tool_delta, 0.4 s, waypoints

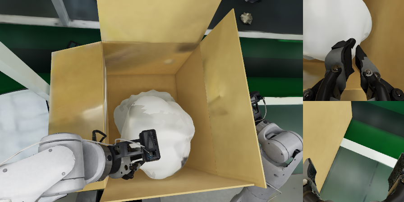R 452 720 173, -35 61 71, 90 1 43, 121. L 65 573 -40, 68 74 -3, 17 -19 -97, 0. Camera 1033, 16 96 23, 99 -17 0

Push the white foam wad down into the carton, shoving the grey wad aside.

L519521553495487497500
